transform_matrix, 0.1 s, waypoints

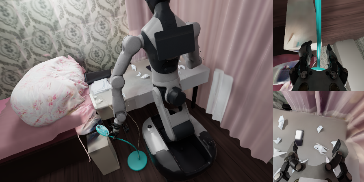R 454 -249 234, 80 10 -59, 14 -99 2, 121. L -141 597 -189, -15 50 -85, -98 3 19, 46. Camera -968 505 915, 76 -18 -62, -34 -93 -14
right matrix: 0.585 0.135 0.799 0.454 0.095 -0.991 0.099 -0.249 0.805 0.018 -0.593 0.234; gripper: 0.121
left matrix: -0.117 -0.982 -0.147 -0.141 -0.865 0.028 0.502 0.597 -0.489 0.185 -0.853 -0.189; gripper: 0.046

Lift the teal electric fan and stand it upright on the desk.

left matrix: -0.108 -0.985 -0.135 -0.143 -0.861 0.025 0.508 0.602 -0.497 0.171 -0.851 -0.196; gripper: 0.000
